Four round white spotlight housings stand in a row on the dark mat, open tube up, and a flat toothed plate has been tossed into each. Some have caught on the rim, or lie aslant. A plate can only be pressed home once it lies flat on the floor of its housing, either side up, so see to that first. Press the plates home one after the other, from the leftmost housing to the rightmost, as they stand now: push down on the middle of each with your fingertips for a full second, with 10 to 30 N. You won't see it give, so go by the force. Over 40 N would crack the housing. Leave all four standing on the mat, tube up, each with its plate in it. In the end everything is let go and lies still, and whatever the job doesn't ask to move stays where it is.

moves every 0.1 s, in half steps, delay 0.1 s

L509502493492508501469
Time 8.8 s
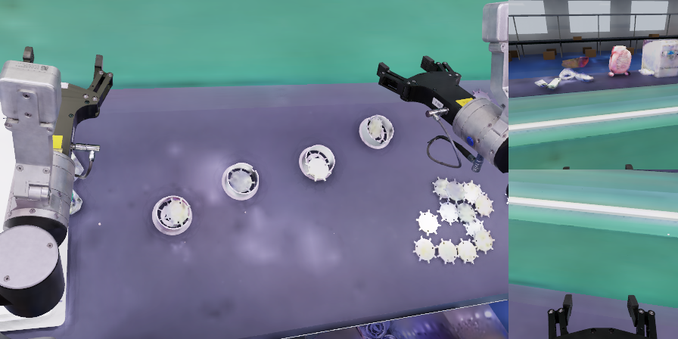C567 R595648343475556579596501529070e638641223 L481642326499522597600501501070e485638184

L518506484484514502469
L532508470467528506478
L548516460455540508494
L555518449445552517500
L564530442438558524500
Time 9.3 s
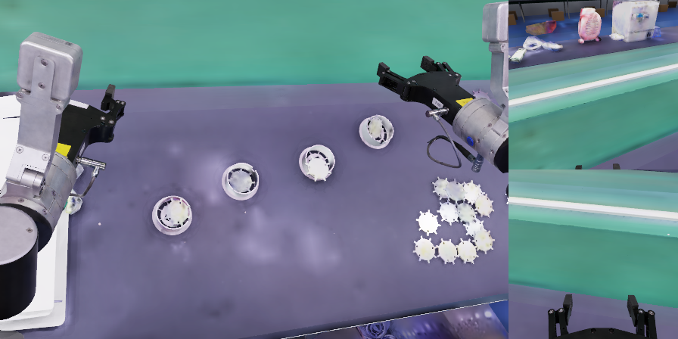C567 R595648343475556579596501529070e638641223 L492649316524556580596500471039e470632192

L567536438439562536500
L569544437438566542500
L559568423434570558500e342242731
L540584410430572573500e424220770
L519596406432568584500e497210784
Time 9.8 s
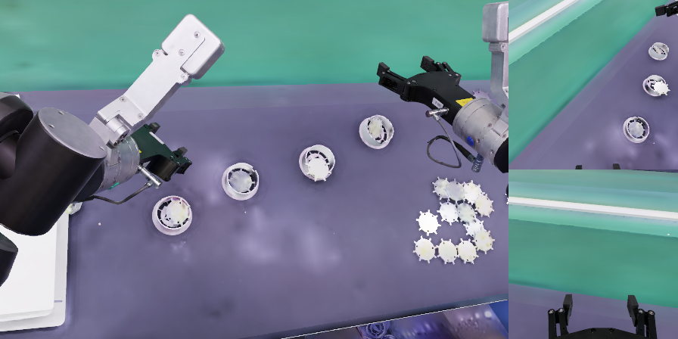C567 R595648343475556579596501529070e638641223 L518655304540583538571498430039e443609223

L495606402435568596500e565214789
L458600420447558598500e592240752
L423588441459548597500e611266712
L396562476477530584500e592312645
L402530507494514560500e564372581
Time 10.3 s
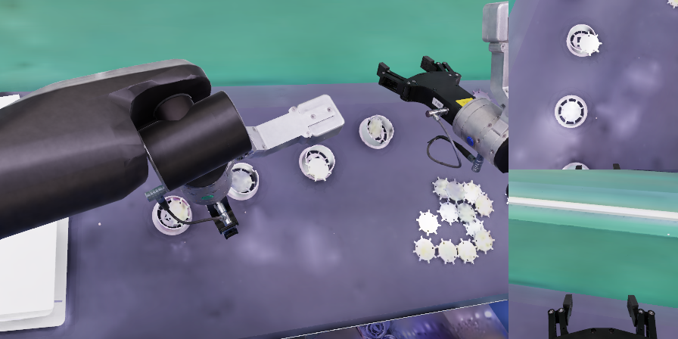C567 R595648343475556579596501529070e638641223 L525671288511599498543494410039e448584256

L448500523505504525500
L493498505
hold
hold
hold
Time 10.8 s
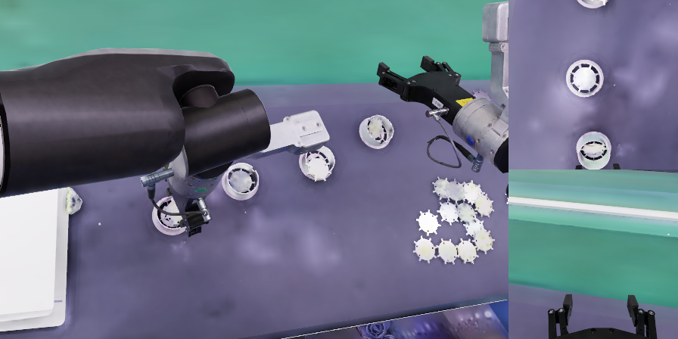C567 R595648343475556579596501529070e638641223 L519671290500600500542500409039e456571265

L507510505
L515520512
L515530510e529490522
L511534506e531484522
L501530504
L498528500
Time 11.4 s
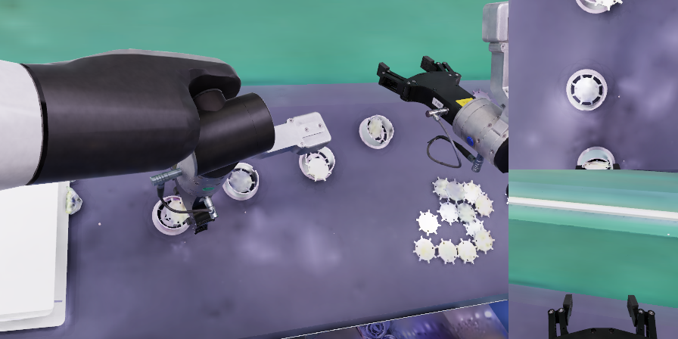C567 R595648343475556579596501529070e638641223 L522677293500600501542501409039e461570268

L498522498e519484511
L500516498e524472513
L497506504
L498504500
hold
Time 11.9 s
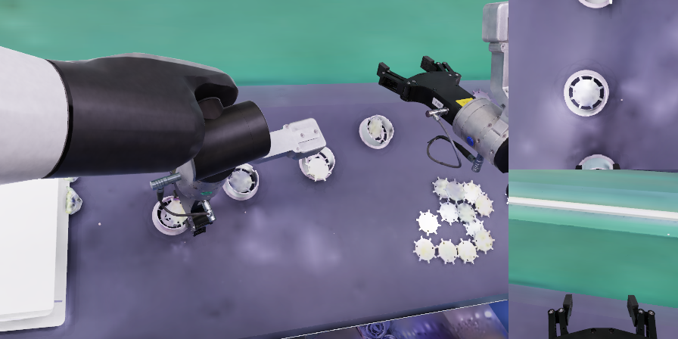C567 R595648343475556579596501529070e638641223 L522681293500600500542500409039e464567270

Le513480506
L498504500500500500486e515478506
L498504500500502500486
L496504499500500500490
L496502499500500502494
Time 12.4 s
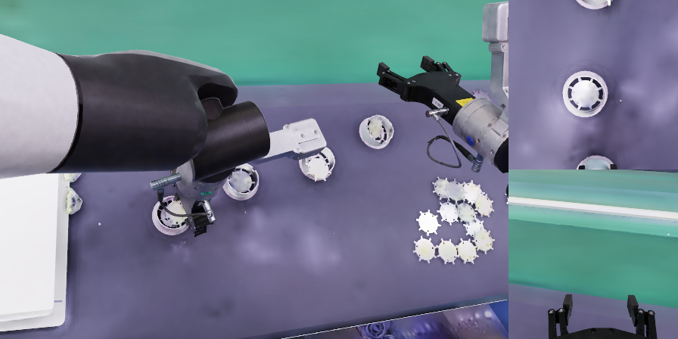C567 R595648343475556579596501529070e638641223 L522681293501600500542500409031e466565271

L496502499500500502494
L496502499500500502494
L496502499500500500504
L496502499
L496502499
L496502499
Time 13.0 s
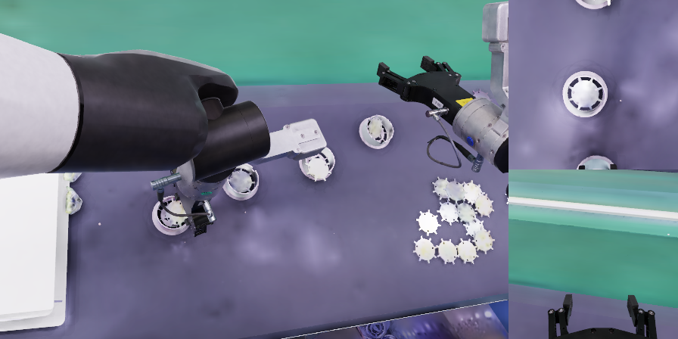C567 R595648343475556579596501529070e638641223 L522681293501600500542500409031e466565271

L496502499
L496502499
L496502499
L496502499
L496502499
L498496500
L500488500
L498490500
L500492500
L494496497
L490498497e498488498
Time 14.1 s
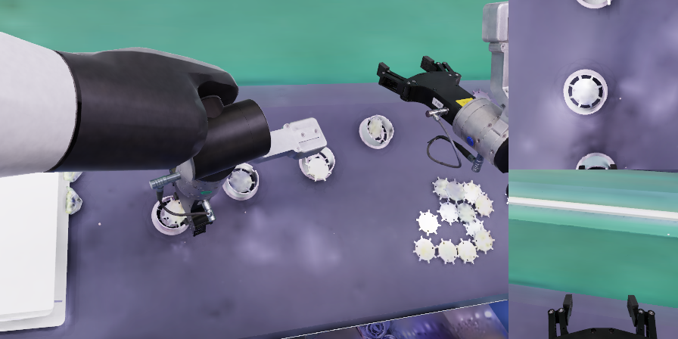C567 R595648343475556579596501529070e638641223 L521679292500600500542500409031e465564271

L490498497e500488498
L494498497
hold
hold
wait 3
L500500500500500500514
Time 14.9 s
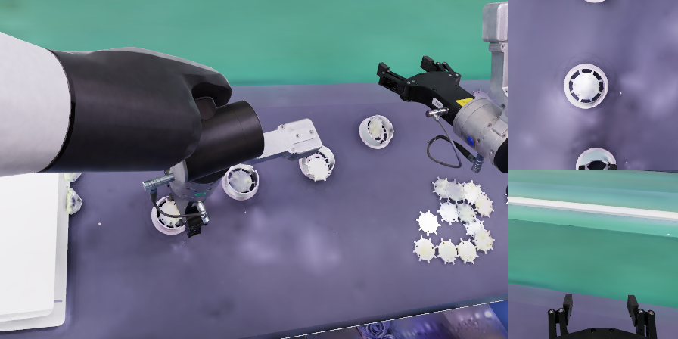C567 R595648343475556579596501529070e638641223 L520679292500600500542500409031e465562270

L500500500500500500510
L500500500500500500507
hold
hold
hold
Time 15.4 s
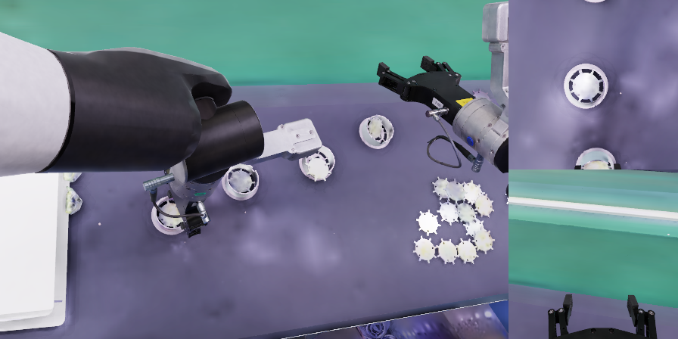C567 R595648343475556579596501529070e638641223 L520679292500600500542500409041e465561270

L498474500
L496448499
L494452503
L494470501
L496486499
L498494500
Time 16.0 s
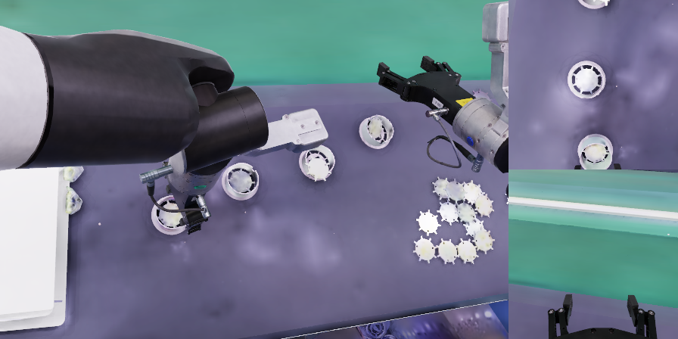C567 R595648343475556579596501529070e638641223 L519671292500600500542500409041e463557268

hold
hold
hold
hold
L496502499500500500460
L492502499500500500460
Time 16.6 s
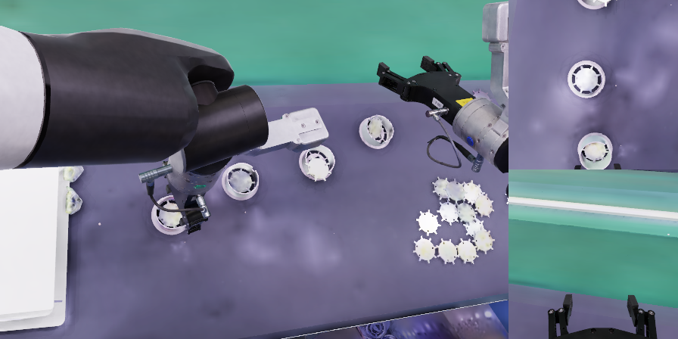C567 R595648343475556579596501529070e638641223 L519671291500600500542500409029e462557267

L488504496500500500471
L488506496500500500491
L494504497
L498502498
hold
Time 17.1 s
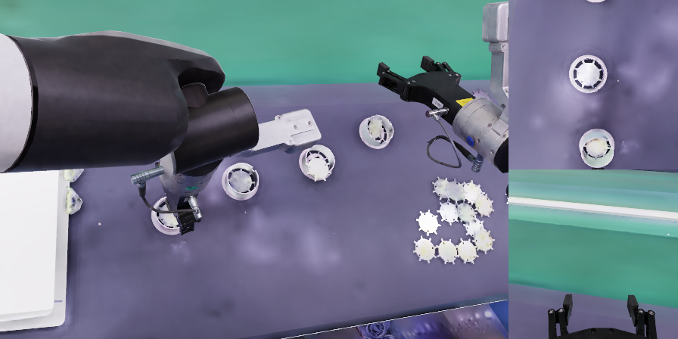C567 R595648343475556579596501529070e638641223 L517671291500600500542500409000e461558267

hold
L502522500
L504542501
L503548496
L503544496
L502536498
L500532498
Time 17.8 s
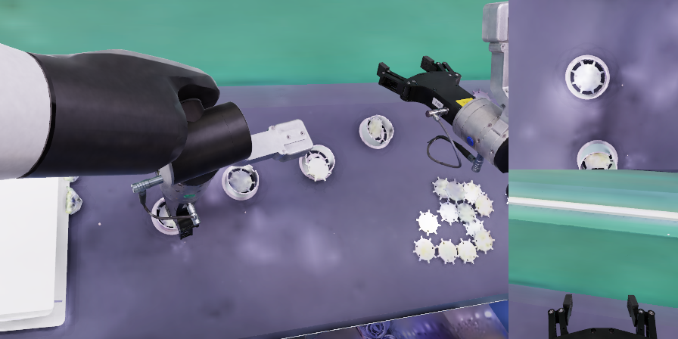C567 R595648343475556579596501529070e638641223 L517681291501600500542500409000e463563269

L500526500
L500522500e498526502
L502514500e496524499
L502510498
L500506500
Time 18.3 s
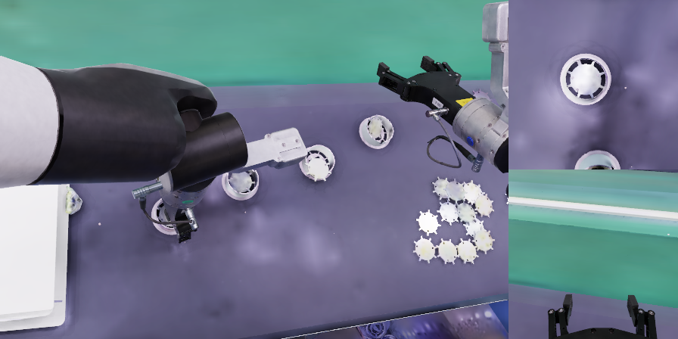C567 R595648343475556579596501529070e638641223 L517685291500600500542500409000e463567270

L500506500
L500506500
L500506500
L500504502
hold
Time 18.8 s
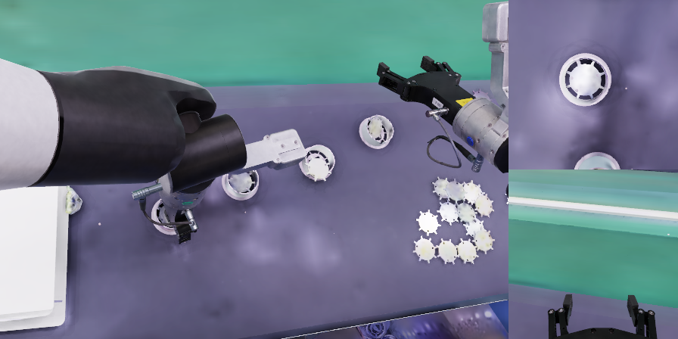C567 R595648343475556579596501529070e638641224 L517686291500600500542500409000e463567269

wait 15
L500504500
L500504500
L500504500
L500504500
L500504500
L500504500
L500504500
L500504500
L500504500
L500504500
L500504500
L500504500
L500504500
L500504500
R491502493496496499460 L500482500
R481504487490492497460 L500460500
R461506475483484494460 L493432509500500500540
R444508466477478491460 L484420514500500500540
R431514459470472484472e608430615 L468418526502500500540
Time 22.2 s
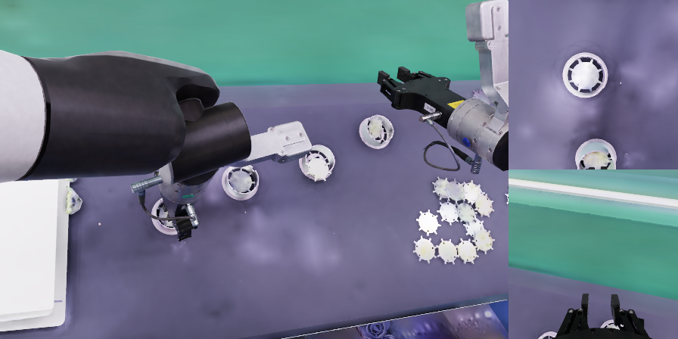C567 R587650338469565569593504538013e641638231 L516675291500600499542499409027e460561267

R426528446463466475487e606406647 L455424534502500500540
R412542432454458466500e577388678 L438430542502498500529
R404552421449452459500e535380694 L427436547502498500517
R404562417450448451500e487382702 L418442554504498501505
R406564419451446445500e441382698 L414446555
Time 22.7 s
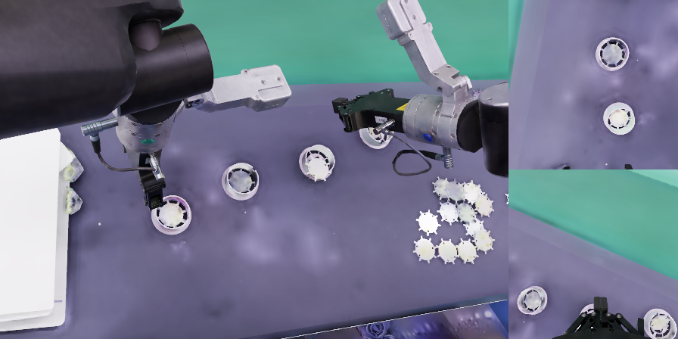C567 R565659323466587536579505561000e649623259 L501659301500600499541499409069e454549259

R412560432461450444500e406388677 L412452555
R414550448470454450500e377392649 L412456555e473498472
R424536468483464463500 L416462553e471514478
R437530475490472472500 L427470547
R455524478492480481500 L438478540
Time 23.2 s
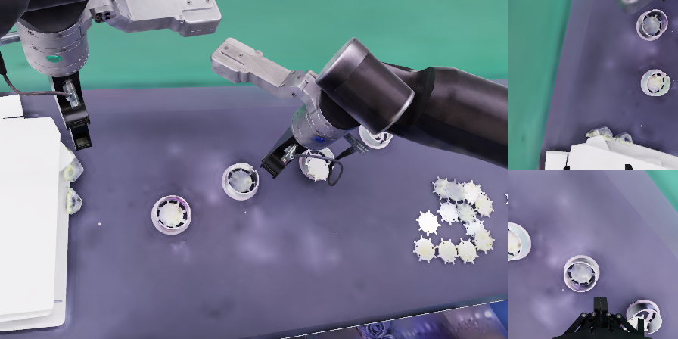C567 R546673307494600502554502584000e629602289 L480649314500600500541500409069e450546253

R469514488496486485500e433444532 L441480537e487518494
R486506496499494492500e463458519 L458486525e482528496
R496498503 L478494515
R501498504 L491498505
L498500502
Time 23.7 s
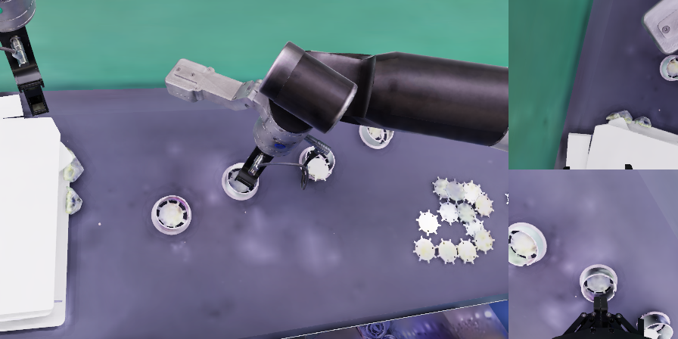C567 R542675306500600500549500587000e618594294 L471646319500600500542501409069e448548252

hold
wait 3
R498520500
R498538500
R497542492
R497538492e490498501
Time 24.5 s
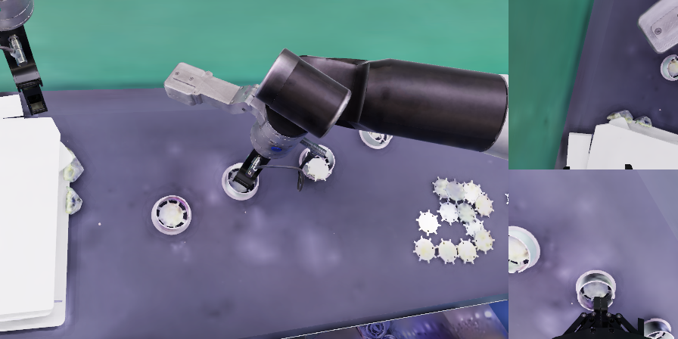C567 R542680306500600501549499587000e618596294 L471646319500600500542500409069e447548252

R497530494e489482507
R503520504
R501512504
R500510498
R498508498e489470511
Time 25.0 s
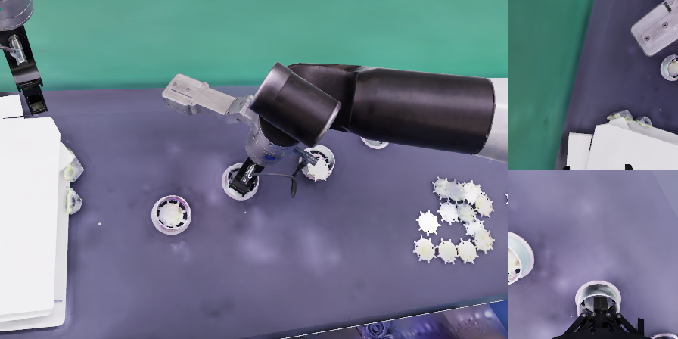C567 R542685306500600501550499587000e616595294 L471646319500600500542500409069e447548252

R498506498e486460512
R503502506
R501504504
Re491484505
Re491484505
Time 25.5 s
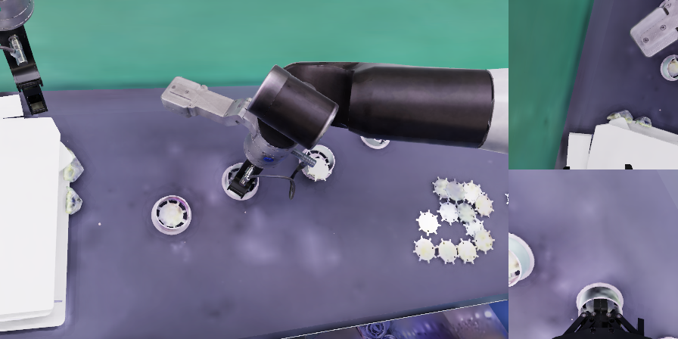C567 R542686306500600500549500587000e615591296 L471646319500600500542500409069e447548252

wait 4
R502504498
R502504498
R502504498
R502504498e494486503
R502504498e494486503
R502504500
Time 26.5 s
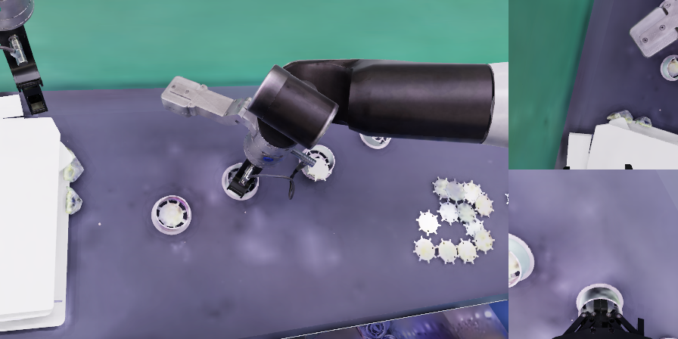C567 R542686306500600500549500587000e614588296 L471646319500600500542500409069e447548252

R502504498
R502504498
R502504498
R502504498
R502504498
R502504498
R502504498
R502504498
R502504498
R502506498
R502506498
R502506498
R502506498e492488503
R502506498e492488503
R502506500
R502506498
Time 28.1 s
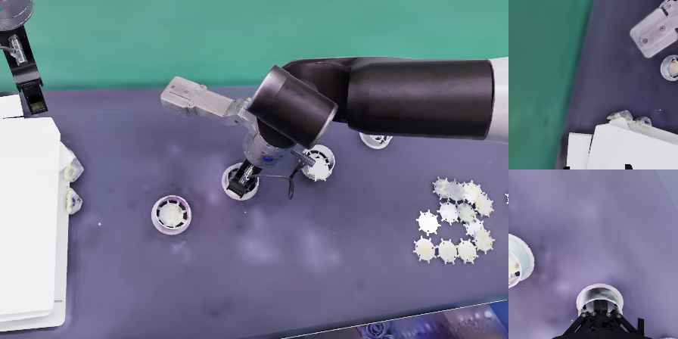C567 R542686306500600501549500587000e613586297 L471646319500600500542500409069e447548252

R502506498
R502506498
R502506498
R502506498
R504506499
R504506499
R504506499
R504506499
R504484499
R502460498
R519454507500496500540
R537462513500490500540
R570472519500486500540e559454500
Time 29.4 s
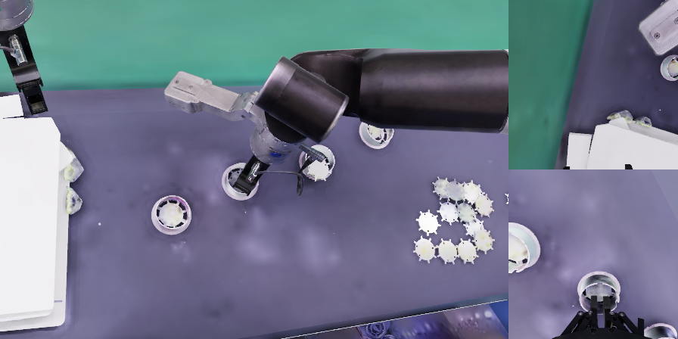C567 R546680306501600500546500589027e618581297 L471646319500600500542500409069e447548252

R588476522500480502525e575452494
R607478530502480498513
R606484524500480498505
R582490517498486500500
R559492510498492500500e536458487
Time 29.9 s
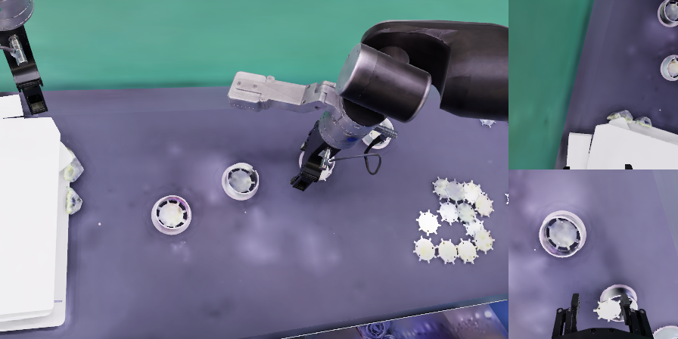C567 R569676311500600500529500596052e634574294 L471646319500600500542500409069e447548252

R530494504e511462495
R513494508
hold
hold
hold
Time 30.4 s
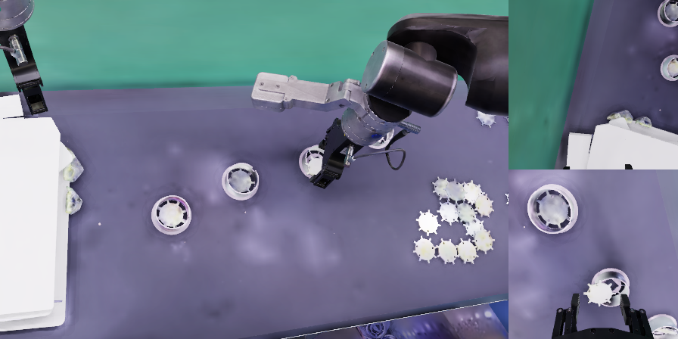C567 R571675312500600500527500596052e637570293 L471646319500600500542500409069e447548252

hold
R504512499
R508526499
R508530497
R504526497e477482507
R500518498e473470508
R501508504
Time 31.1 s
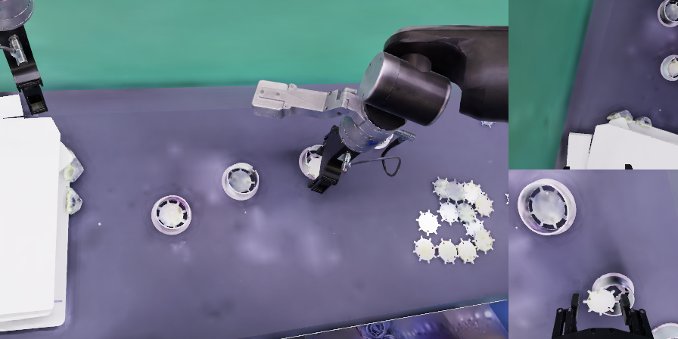C567 R572681312500600500528500596052e635570294 L471646319500600500542500409069e447548252

R500502502500498500484
R498502498500498500484
R498500500500500500488e490488503
R498500498500500500493e490488503
R500500498500500500494
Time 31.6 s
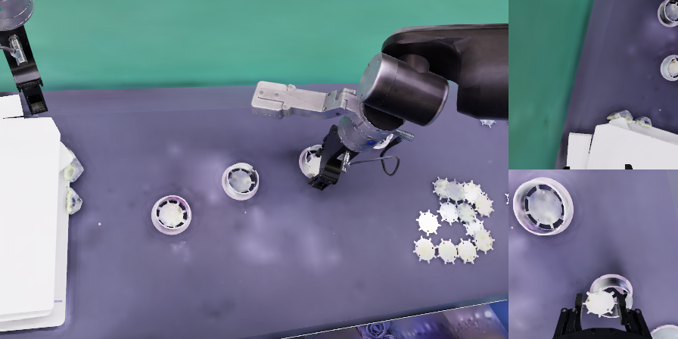C567 R572681312500600500527500596043e633567294 L471646319500600500542500409069e447548252

R500500498500500500494
R500496500
R500490502
R504490513
R505492521
R507496523
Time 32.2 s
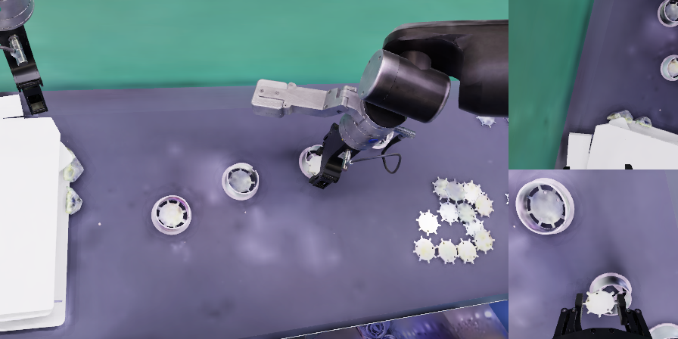C567 R573680314500600500527500596043e633566294 L471646319500600500542500409069e447548252

R508500517
R505500511
R501500504
hold
hold
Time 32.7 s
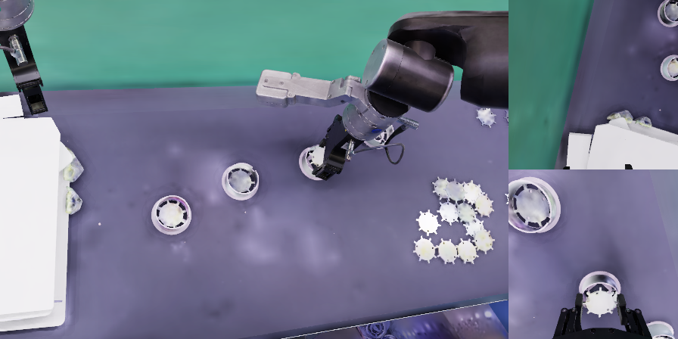C567 R574680316500600500527500596043e633566294 L471646319500600500542500409069e447548252

hold
R500500502500500500514
R500500500500500500509
R500500500500500500506
hold
hold
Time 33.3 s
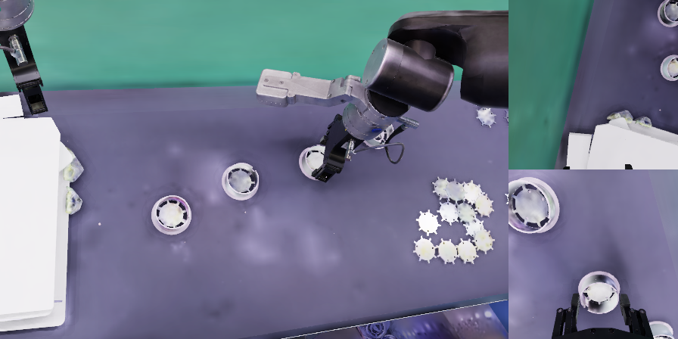C567 R574680316500600500528500596052e632565294 L471646319500600500542500409069e447548252

hold
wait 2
R498500500500500500460
R498500500500500500460
R500498500500500500460
R500498500500500500478
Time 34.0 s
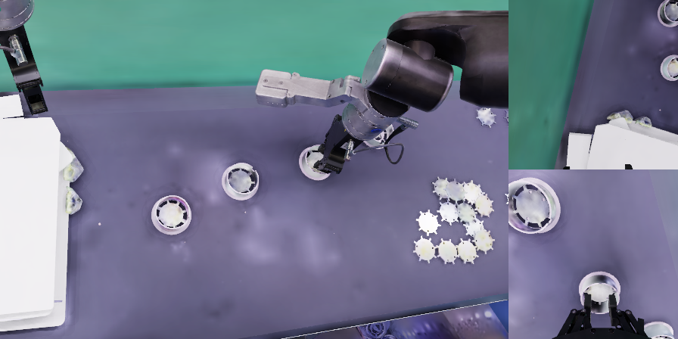C567 R574680316500600500527500596008e632566295 L471646319500600500542500409069e447548252

R500518500500500500493
R500536500
R502536498
R502524498
R502512500
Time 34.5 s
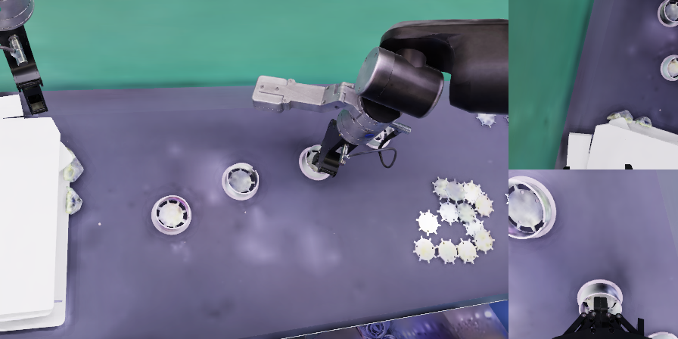C567 R573685316500600500528500596000e631568295 L471646319500600500542500409069e447548252

R502508500
R500508500
R500508500
R500506500
R502504500
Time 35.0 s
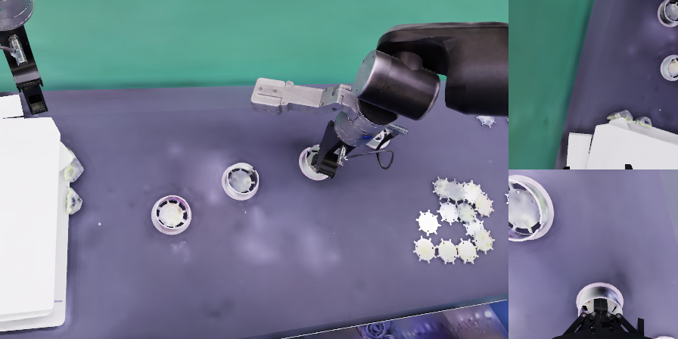C567 R573686316500600500528500596000e631568295 L471646319500600500542500409069e447548252

R502504500
R502504500
R502504500
R502504500
R502504500
R502504500
R502504500
R502504500
R502504500
R502504500
R502504500
R502506500
R502506500
R502506500
R502506500
R502506500
R502506500
R502506500
R502506500
R502506500
R502506500
R502506500
R502506500
R502506500
R502506500
R502506500
R502484500
R502460500
R515454512500508500538
R527462526502514500538
R554474546502526500530
R571476560500536500511
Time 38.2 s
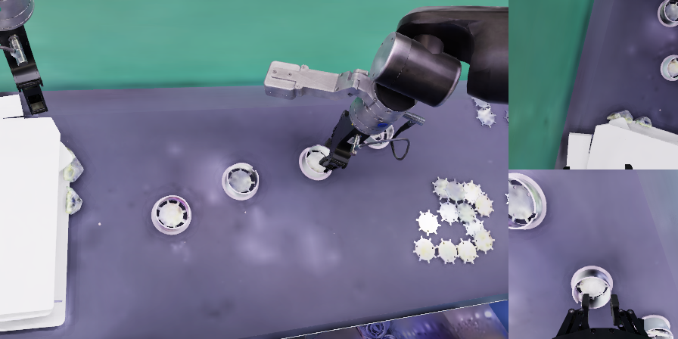C567 R578678320500600500536500593036e636565293 L471646319500600500542500409069e447548252

R584482568500540500500
R584486568500540500500
R568492551500532500500
R548494537500522500500
R524496515500512500500
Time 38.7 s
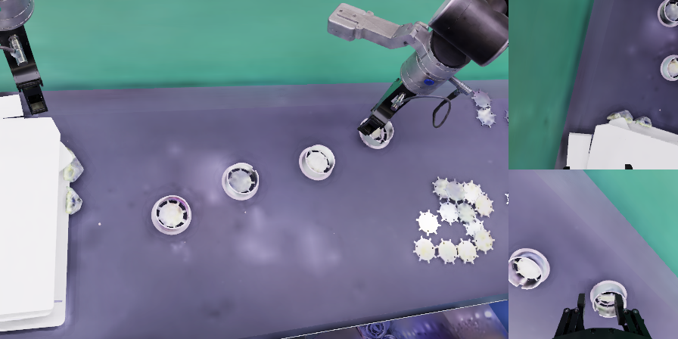C567 R595675334500600500561500579037e643564290 L471646319500600500542500409069e447548252

R511498506
hold
hold
hold
R506516501
R508534501
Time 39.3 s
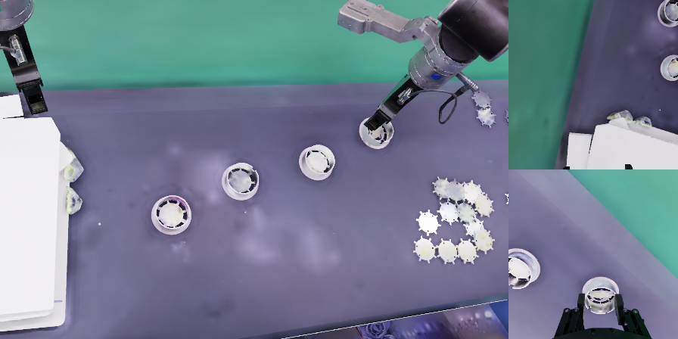C567 R597675335500600500563500578037e644565290 L471646319500600500542500409069e447548252

R508534499
R503524496
R498512500
R500508500
R500504500
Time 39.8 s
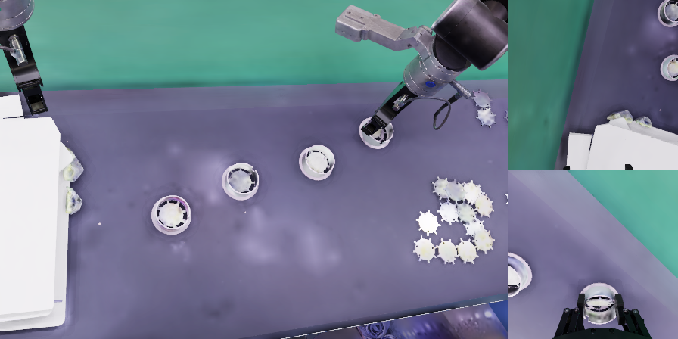C567 R598680335500600500563500578037e644567290 L471646319500600500542500409069e447548252

R500504500
R498504500500498500487
R498504500500498500487
R500504498500500500491
R500502498500500500494
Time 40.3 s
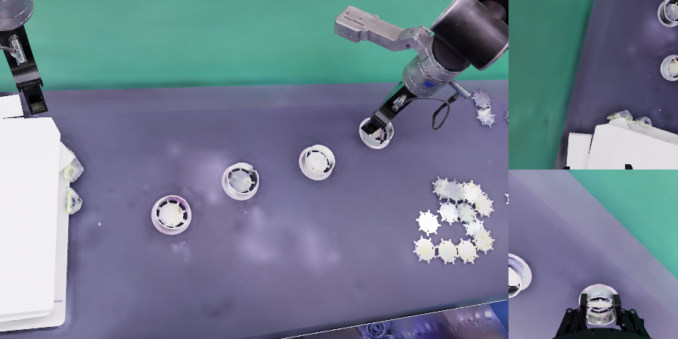C567 R598680335500600500563500578032e643567290 L471646319500600500542500409069e447548252

R500502500500500500494
R500502500500500500493
R500496500500500500504
R500488500
R502488500
R502492500
R506496497
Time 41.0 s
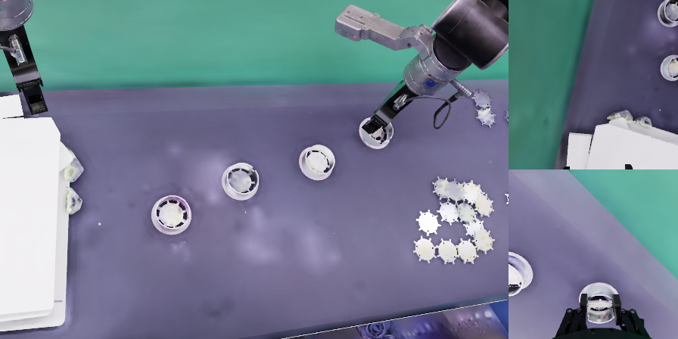C567 R598679334500600500563500578032e644567290 L471646319500600500542500409069e447548252

R509496493
R509496495
R506496499
R504496501
R502496500
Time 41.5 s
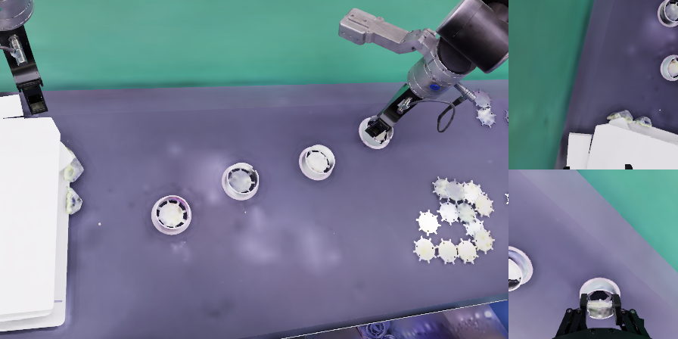C567 R599679333500600500563500578032e645566289 L471646319500600500542500409069e447548252

R500496502
R500496502
R500496502
hold
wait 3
R500500500500500500514
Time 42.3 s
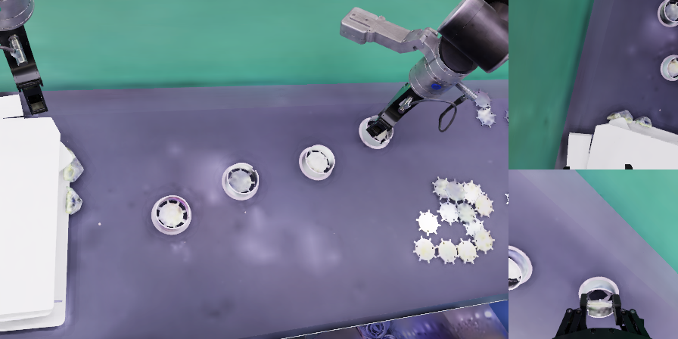C567 R599679333500600500563500578032e645566289 L471646319500600500542500409069e447548252

R500500500500500500509
R500500500500500500506
hold
hold
hold
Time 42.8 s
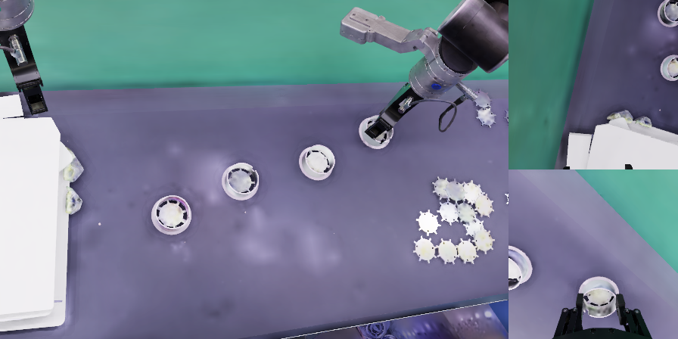C567 R599679333500600500563500578041e645566289 L471646319500600500542500409069e447548252

R500500500500500500460
R500500500500500500460
R500500500500500500471
R500500500500500500491
R507510495
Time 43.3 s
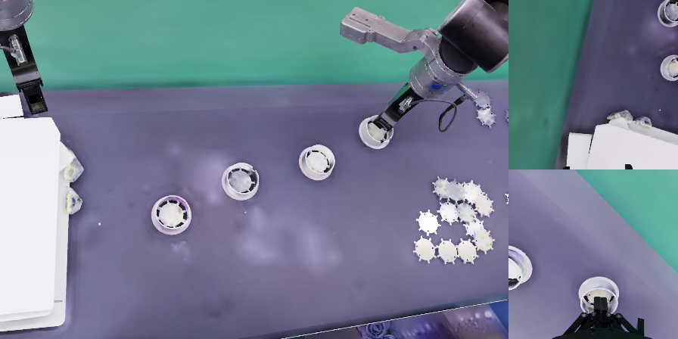C567 R599679333500600500563500578000e645567289 L471646319500600500542500409069e447548252

R513520490
R513530492
R507532495
R502526498
R500520500e500520502
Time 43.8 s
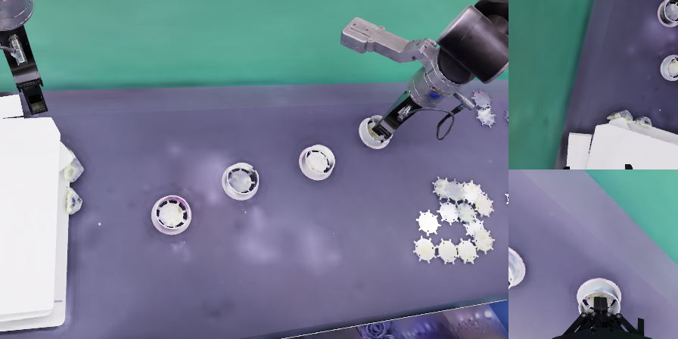C567 R601684332499600500563500578000e646569289 L471646319500600500542500409069e447548252

R502514500e502518500
R500510498
R502508500
R502508502
R502506500
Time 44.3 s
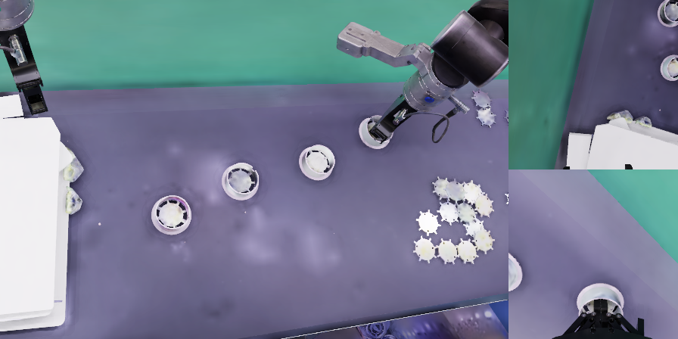C567 R600686332499600500563501578000e646571289 L471646319500600500542500409069e447548252

R502506500
R502506500
R502506500
R502506500
R502506500
R502506500
R502506500
R502506500
R502506500
R502506500
R502506500
R502506500
R502506500
R502506500
R502506500
R502506500
R502506500
R502506500
R502506500
R502506500
R502506500
R502506500
R502506500
R502506500
R502506500
R502506500
R502506500
R502484500
R502462500
R514416504500500500540
R525386507502500500540
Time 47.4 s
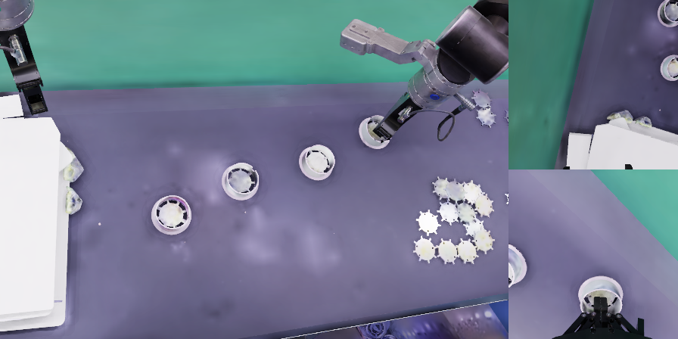C567 R602675331500600499563501578017e649566287 L471646319500600500542500409069e447548252

R530404514504500501540
R531438510502500500540
R522474505500500500529
R508492503502500500517
hold
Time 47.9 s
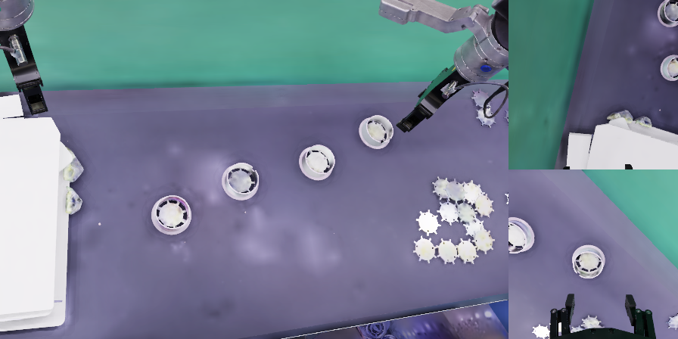C567 R607664333500600500562500578068e654560283 L471646319500600500542500409069e447548252

hold
hold
hold
hold
hold
